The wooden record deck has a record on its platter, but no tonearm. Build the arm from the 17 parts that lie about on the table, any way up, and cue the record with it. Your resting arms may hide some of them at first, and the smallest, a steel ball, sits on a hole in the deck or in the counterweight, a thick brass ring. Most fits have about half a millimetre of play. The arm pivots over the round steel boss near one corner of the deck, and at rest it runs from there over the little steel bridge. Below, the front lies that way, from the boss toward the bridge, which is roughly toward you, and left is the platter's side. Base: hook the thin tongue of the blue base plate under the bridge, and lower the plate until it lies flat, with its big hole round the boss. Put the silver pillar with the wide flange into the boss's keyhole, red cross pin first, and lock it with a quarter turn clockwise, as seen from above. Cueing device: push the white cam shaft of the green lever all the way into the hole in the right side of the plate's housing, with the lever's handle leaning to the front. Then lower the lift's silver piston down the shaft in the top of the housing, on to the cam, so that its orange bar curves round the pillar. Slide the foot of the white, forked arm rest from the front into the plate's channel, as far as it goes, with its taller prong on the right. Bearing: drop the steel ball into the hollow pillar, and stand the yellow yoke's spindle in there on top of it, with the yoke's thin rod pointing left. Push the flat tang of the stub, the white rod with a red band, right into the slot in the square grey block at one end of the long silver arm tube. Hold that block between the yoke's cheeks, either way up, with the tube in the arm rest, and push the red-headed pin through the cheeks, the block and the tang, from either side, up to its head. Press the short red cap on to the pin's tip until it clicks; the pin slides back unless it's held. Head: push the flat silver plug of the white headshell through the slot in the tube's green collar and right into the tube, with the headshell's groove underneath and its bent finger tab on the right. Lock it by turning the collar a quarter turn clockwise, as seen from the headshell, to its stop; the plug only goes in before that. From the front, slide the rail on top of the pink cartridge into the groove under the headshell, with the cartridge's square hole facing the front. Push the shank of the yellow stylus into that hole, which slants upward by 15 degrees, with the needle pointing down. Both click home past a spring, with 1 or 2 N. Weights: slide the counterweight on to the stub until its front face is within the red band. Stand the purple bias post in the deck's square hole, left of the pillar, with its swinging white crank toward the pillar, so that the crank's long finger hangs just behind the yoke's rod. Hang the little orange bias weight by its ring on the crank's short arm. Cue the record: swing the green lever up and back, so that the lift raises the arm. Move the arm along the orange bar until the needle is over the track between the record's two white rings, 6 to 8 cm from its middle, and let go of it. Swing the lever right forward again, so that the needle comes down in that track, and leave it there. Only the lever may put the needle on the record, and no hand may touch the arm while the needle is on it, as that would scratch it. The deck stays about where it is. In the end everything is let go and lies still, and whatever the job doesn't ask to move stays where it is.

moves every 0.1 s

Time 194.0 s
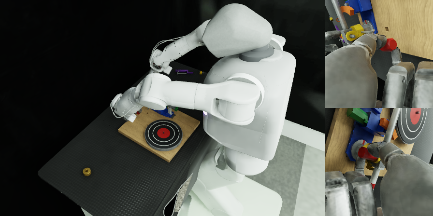C545 R497747520538573443559434454013e565652532 L471748487567571522427559534016e498650417

L534495536498517487490
L527497528498512490490
L519499521498506495490
L515500517
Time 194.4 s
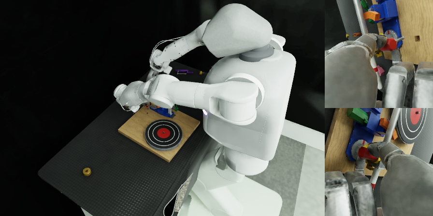C545 R497747520538573443559434454013e565652532 L482747499578562509440568543016e505659428

L506500508
L502500502
hold
hold
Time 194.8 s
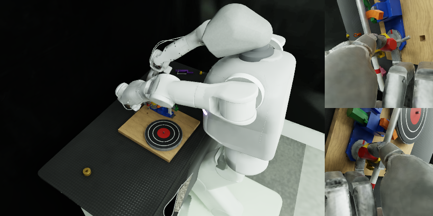C545 R497747520538573443559434454013e565652532 L483747500578562509440568543016e506659429

hold
L500500502
L501500503
L503500503500499500490
L502500502
